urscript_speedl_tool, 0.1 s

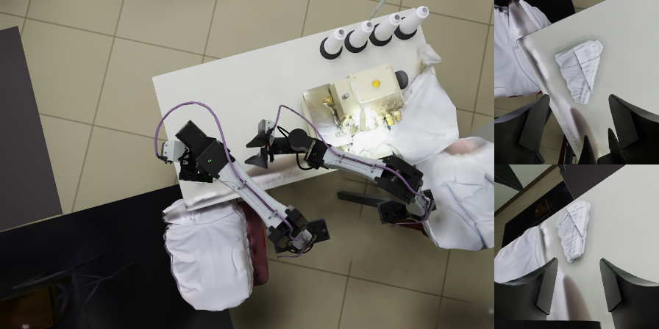R 9 973 87, -98 19 -3, 6 44 89, 61. L -139 906 51, -46 89 -5, 6 9 99, 84. Camera 1072, 0 100 5, 100 0 0

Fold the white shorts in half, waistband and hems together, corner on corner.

speedl(in_tool([0.019, -0.011, -0.012, 0.04, -0.01, 0.03]), a=5) # right
rq_move(13) # right
speedl(in_tool([0.000, 0.000, 0.000, 0.00, 0.00, 0.00]), a=5) # left
rq_move(7) # left
